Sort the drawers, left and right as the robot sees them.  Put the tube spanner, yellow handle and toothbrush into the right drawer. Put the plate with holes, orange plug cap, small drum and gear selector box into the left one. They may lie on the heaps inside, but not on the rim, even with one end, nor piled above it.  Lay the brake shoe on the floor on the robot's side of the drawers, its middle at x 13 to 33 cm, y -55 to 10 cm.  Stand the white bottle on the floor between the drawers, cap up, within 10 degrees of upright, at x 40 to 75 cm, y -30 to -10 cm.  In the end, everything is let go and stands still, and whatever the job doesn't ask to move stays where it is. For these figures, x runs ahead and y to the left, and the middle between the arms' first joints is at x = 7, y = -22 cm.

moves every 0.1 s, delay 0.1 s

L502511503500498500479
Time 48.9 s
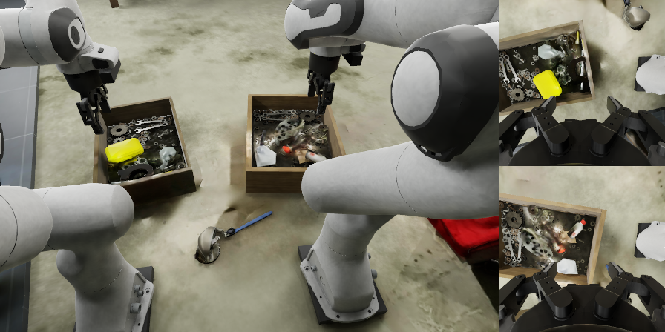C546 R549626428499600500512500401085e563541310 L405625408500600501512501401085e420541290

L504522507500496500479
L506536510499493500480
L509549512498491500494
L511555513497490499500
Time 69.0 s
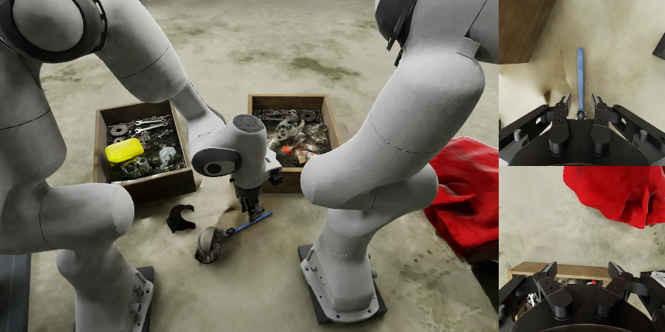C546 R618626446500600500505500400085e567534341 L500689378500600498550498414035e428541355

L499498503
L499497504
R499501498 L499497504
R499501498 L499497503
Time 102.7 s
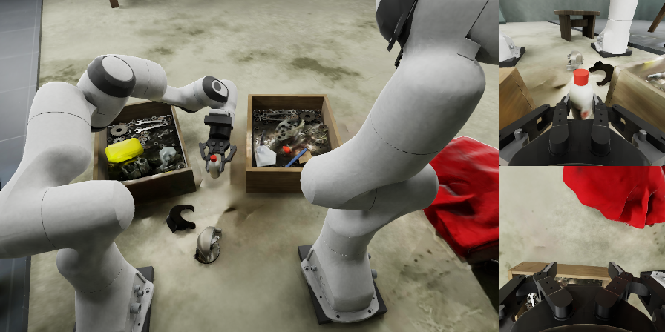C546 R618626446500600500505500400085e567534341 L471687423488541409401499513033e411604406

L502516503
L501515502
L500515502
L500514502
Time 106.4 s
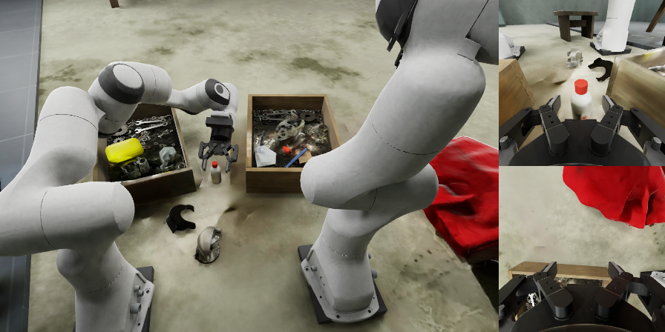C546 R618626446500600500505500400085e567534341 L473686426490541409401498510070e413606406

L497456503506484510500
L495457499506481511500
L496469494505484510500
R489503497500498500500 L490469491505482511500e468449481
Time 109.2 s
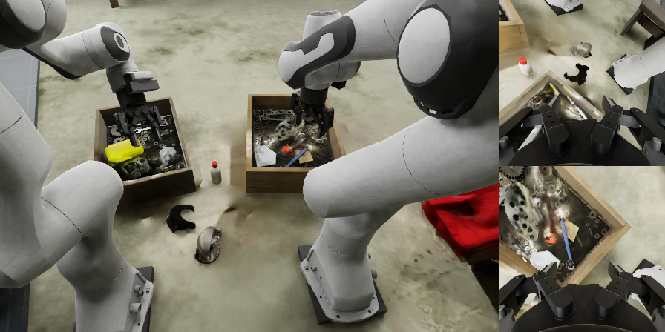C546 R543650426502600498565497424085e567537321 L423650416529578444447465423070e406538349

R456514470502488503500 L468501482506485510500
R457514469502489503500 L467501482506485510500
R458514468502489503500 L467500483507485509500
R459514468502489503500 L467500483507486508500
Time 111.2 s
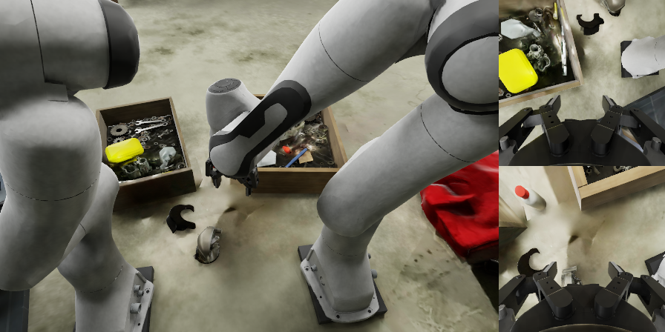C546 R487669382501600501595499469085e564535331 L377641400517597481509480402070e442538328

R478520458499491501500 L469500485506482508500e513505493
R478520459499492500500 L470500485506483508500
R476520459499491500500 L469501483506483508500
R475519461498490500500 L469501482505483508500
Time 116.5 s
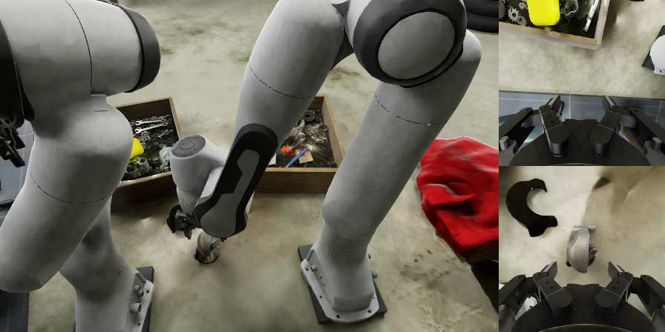C546 R471685356500600500600500491085e543535343 L352638390500600500546500411070e449541328

R498510503
R498513504499503499500
R497514504499503499500
R497517503498503499500
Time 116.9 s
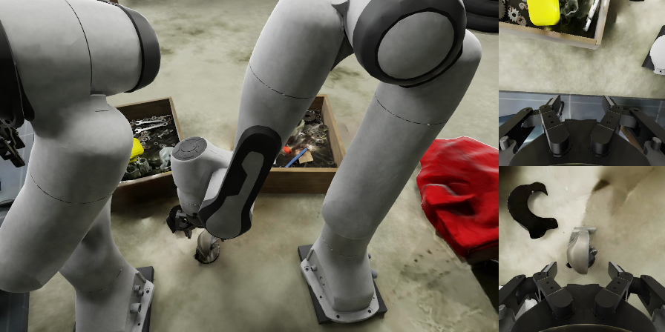C546 R471685357499600503599501489085e543535343 L352638390500600500546500411070e449541328

R497520501497502499500
R498521500496501499500
R498522499496501499500
R498522499496501499500
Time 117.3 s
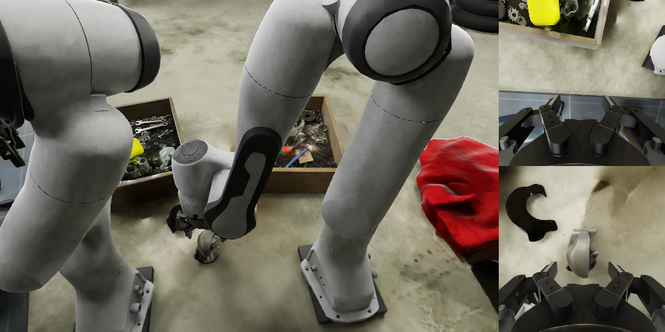C546 R471687358499600503599502488085e540535345 L352638390500600500546500411070e449541328

R497522499496501498500
R497522500496501498500
R496521500496501498500
R495521500496501499500
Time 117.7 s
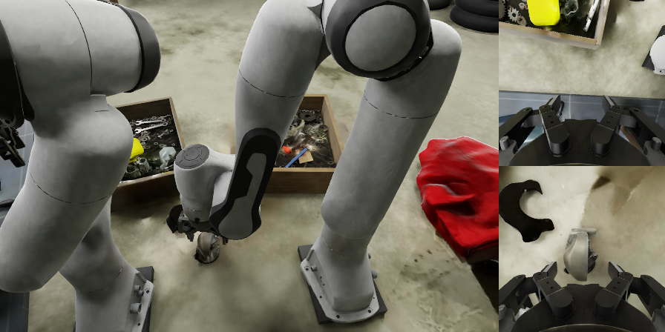C546 R472691358499600503599501488085e537536348 L352638390500600500546500411070e449541328

R494521499496501499500
R493521499497501499500
R493521498497501499500
R492521497497501498500
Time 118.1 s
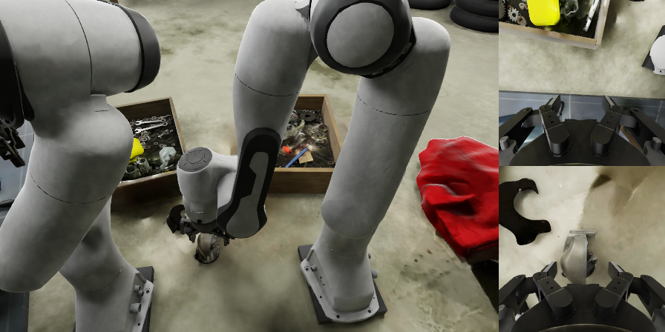C546 R473693359499600503599502488085e534537351 L352638390500600500546500411070e449541328

R491520496496501498500
R490520497496501498500
R490521498497501499500
R491521498497501499500
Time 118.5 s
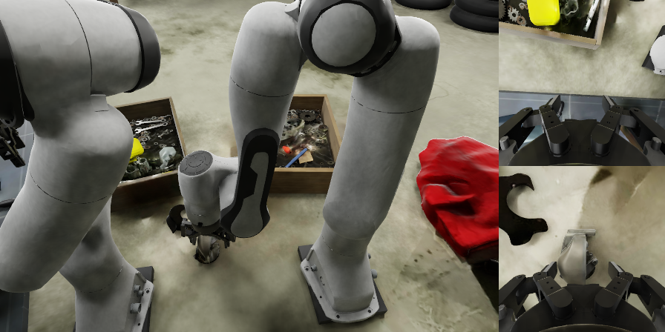C546 R472696358499600503599502488085e531539354 L352638390500600500546500411070e449541328

R492522498497501498500
R492523498497501498500
R492523499498501498500
R491520500
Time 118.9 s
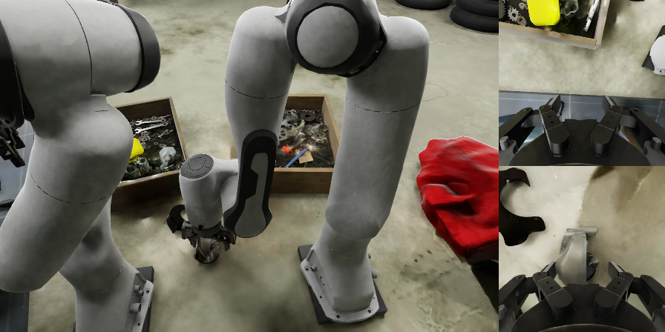C546 R472699358499600502599502488085e528540355 L352638390500600500546500411070e449541328

R492517500
R492515500
R492513501
R492512501
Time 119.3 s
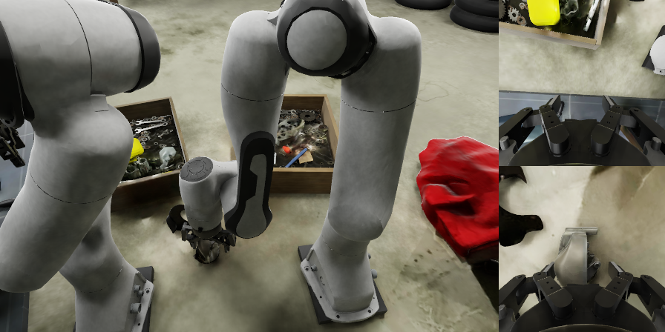C546 R472700357499600502599501487085e526541356 L352638390500600500547500411070e449541328

R492512501
R494512501
R497511500
R500509499
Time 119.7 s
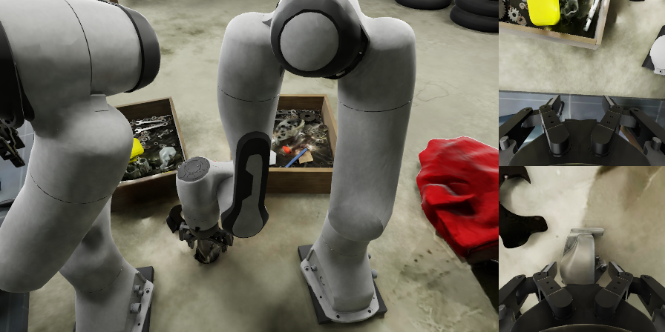C546 R470702358499600501599501487085e524542357 L352638390500600500547500412070e449541328

R501505498
hold
R502498499
R502499499
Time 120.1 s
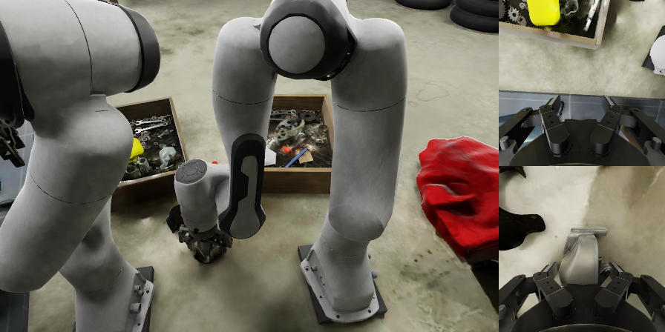C546 R470703358500600500599500487085e521544358 L352638390500600500547500412070e449541328

R502499499
R502498500
R502498500
R502498500
R502498500
R502498500
R502498500
R502498500
R502498500
R502498500
R502498500
R502498500
R502498500500500500460
R502498500500500500460
R502498500500500500460
R503499500500500500460
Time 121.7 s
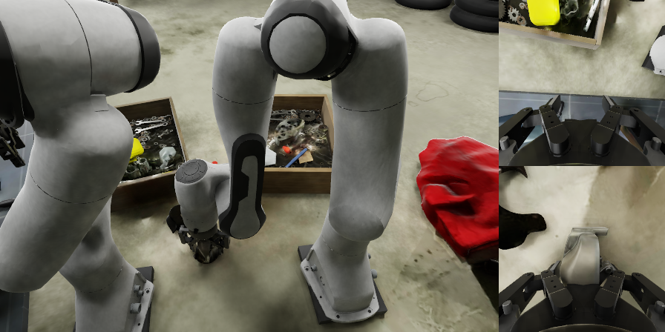C546 R470702357499600500599501487066e522543358 L352638390500600500547500412070e449541328

R500500500
R500500500
hold
R500500500500500500514
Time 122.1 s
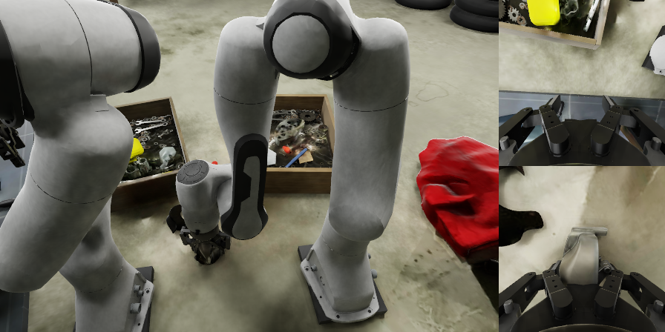C546 R471703357500600500599500487066e522543358 L352638390500600500547500412070e449541328

R500491500500500500460
R500481500500500500460
R500466501500500500460
R500453503501500500460
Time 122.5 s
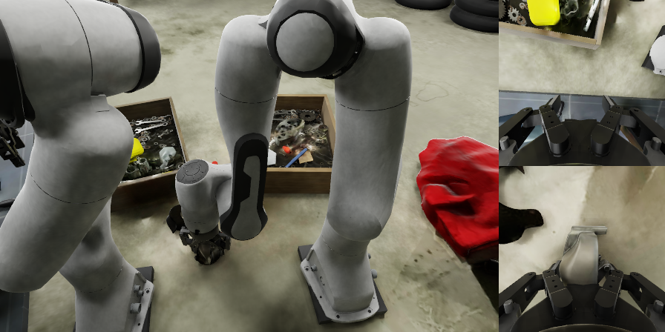C546 R471701355501600499599499486066e526541355 L352638390500600500547500412070e449541328

R497436512502500501460
R494423521503500502460
R490426530504499502490
R485434535504499503490
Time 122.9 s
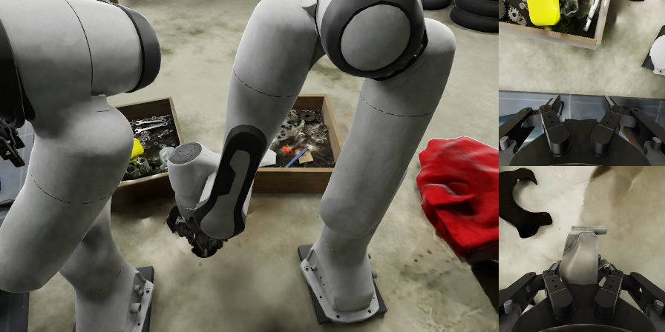C546 R470685357502600498599497486066e540536346 L352638390500600500547500412070e449541328

R479451538502500503490
R474465540
R470476541497500501490
R467484544497500501490
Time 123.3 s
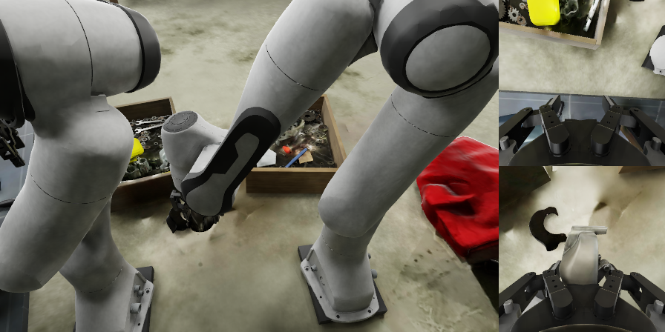C546 R467673368500600503599500485066e550534338 L352638390500600500547500412070e449541328

R464490546497499500490
R463495546497499500490
R462499546496499499490
R461500547496499499490
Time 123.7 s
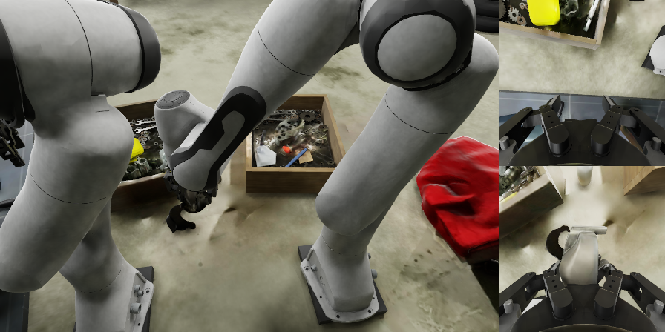C546 R461669380500600504599501483066e546534343 L352638390500600500547500412070e449541328

R461500547496498500490
R460499549496498500490
R461499550497498500490
R461498550497498500490
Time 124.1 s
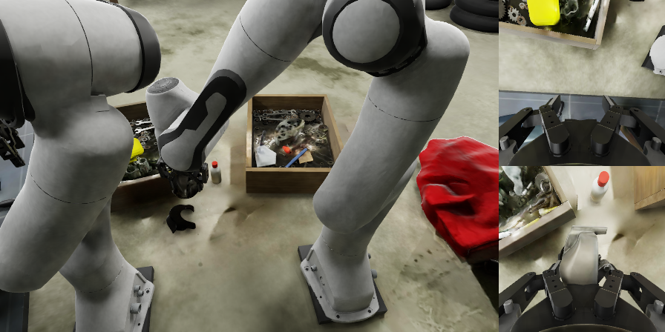C546 R454669393500600502598501483066e540536353 L352638390500600500547500412070e449541328

R462498550
R462498551
R463498551498499500490
R463498552
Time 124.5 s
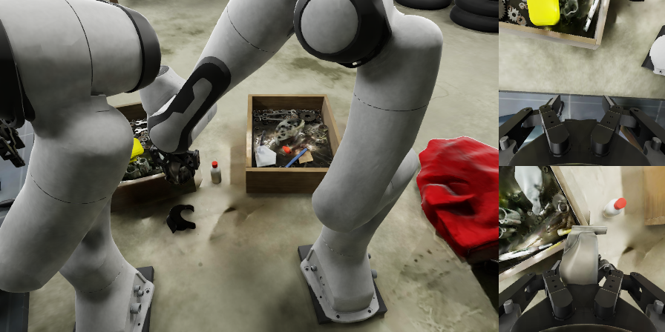C546 R447669405500600502598501482066e534539361 L352638390500600500547500412070e449541328

R463498553
R463498553
R463498553
R463498554
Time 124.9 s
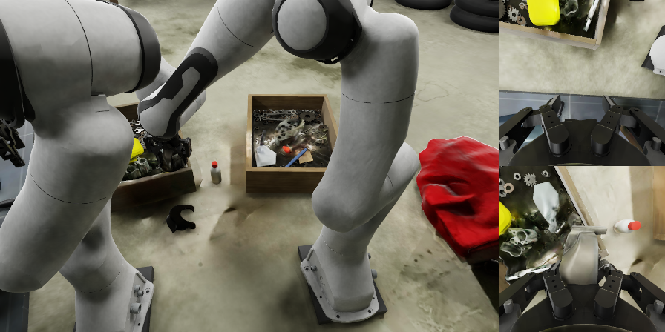C546 R439668418500600501598500481066e529543370 L352638390500600500547500412070e449541328

R464498554
R464498555498499500490
R465498555
R465499555
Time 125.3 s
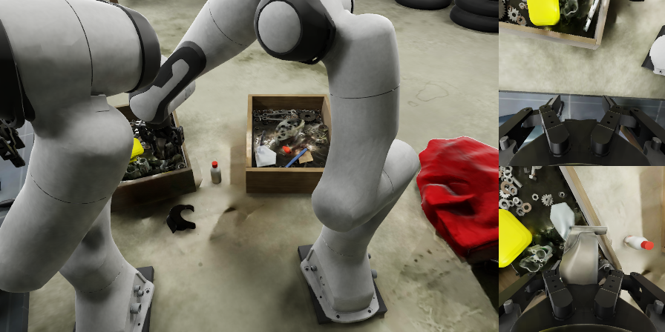C546 R432667430500600501598500481066e524549377 L352638390500600500547500412070e449541328

R465499555
R465499555
R465498555
R465500555
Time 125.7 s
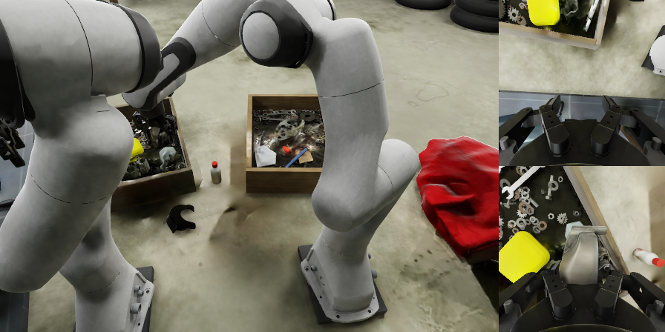C546 R425667443500600500598500480066e518557385 L352638390500600500547500412070e449541328

R465501556499499500490
R465503555
R466512552
R467521549
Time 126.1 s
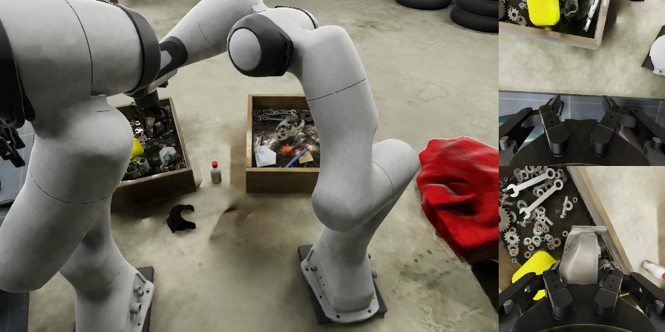C546 R419667456501600500598499479066e513567392 L352638390500600500547500412070e449541328

R468527545
R473536537500498501490
R478539529
R484537523
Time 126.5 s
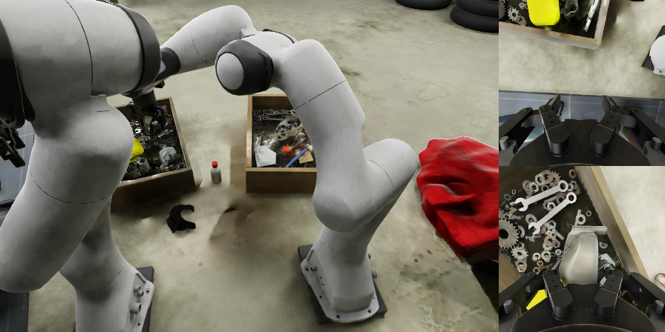C546 R413677465500600499598499478066e507580397 L352638390500600500547500412070e449541328

R487531519
R489517516
R490512514
R491508513502498501490
